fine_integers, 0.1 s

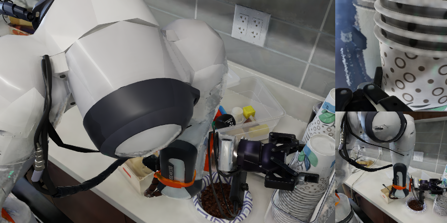R 502 -380 221, 38 -91 15, 93 38 -1, 75. Camera -32 -404 797, 56 45 -70, 63 -78 0
50173,-38011,22104,8241,12469,-9759,7530

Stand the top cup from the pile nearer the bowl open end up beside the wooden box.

50163,-38075,22075,8310,12513,-9706,7585
